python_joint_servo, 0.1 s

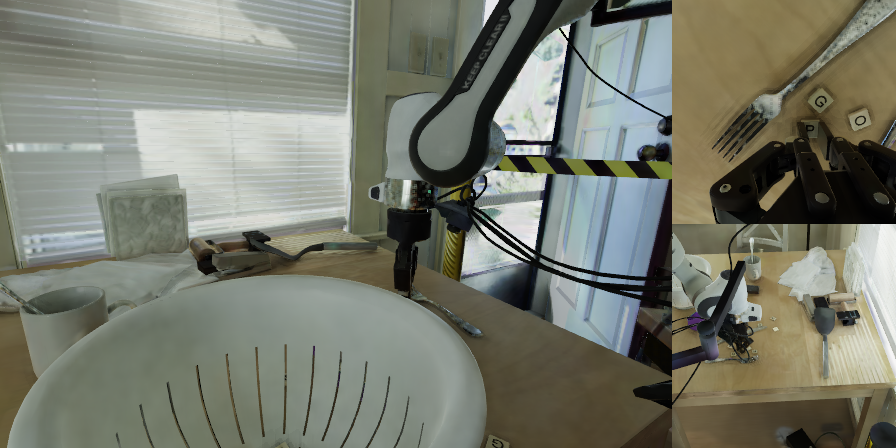R joints -10 32 -6 -124 7 155 -17, 533 -158 16, 0 0 -100, 7 100 0, 17. Camera 514 451 293, 23 -95 -23, -97 -24 1
arm.servo_j([-0.177, 0.553, -0.105, -2.169, 0.124, 2.713, -0.302])
arm.gripper.move(0.017)

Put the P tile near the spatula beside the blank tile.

arm.servo_j([-0.176, 0.547, -0.107, -2.174, 0.122, 2.712, -0.300])
arm.gripper.move(0.000)
